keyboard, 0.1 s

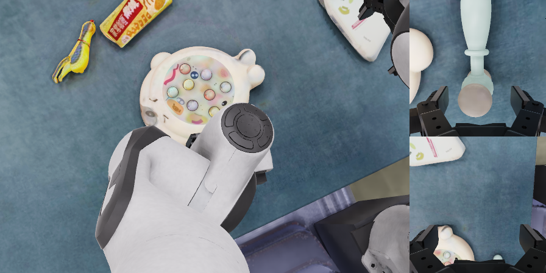R 257 645 256, 0 100 -3, 41 -3 -91, 85. L -15 883 73, -21 97 -12, 20 -8 -98, 66. Camera 945, 0 98 18, 100 0 0

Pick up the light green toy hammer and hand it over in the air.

L> a1 f3 s1 x1
